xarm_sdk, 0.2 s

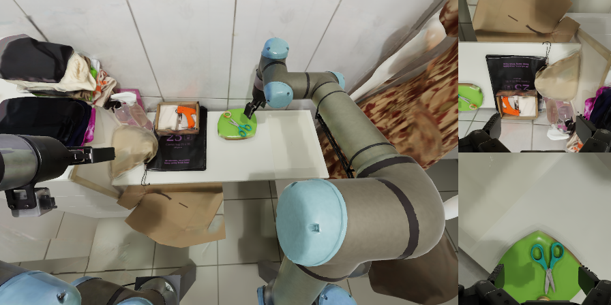R 691 -130 186, 4 3 -100, -69 72 0, 87. L 381 327 443, 50 -1 -87, 0 100 -2, 88. Camera 175 33 850, 44 -5 -90, -5 -100 3
right.set_servo_cartesian([691.4, -130.1, 185.6, -179.9, 2.9, -136.4])
right.set_gripper_position(848)
left.set_servo_cartesian([380.5, 326.8, 442.9, -178.9, 29.7, -179.3])
left.set_gripper_position(850)

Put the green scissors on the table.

right.set_servo_cartesian([705.2, -82.1, 133.8, -180.0, 0.2, -131.5])
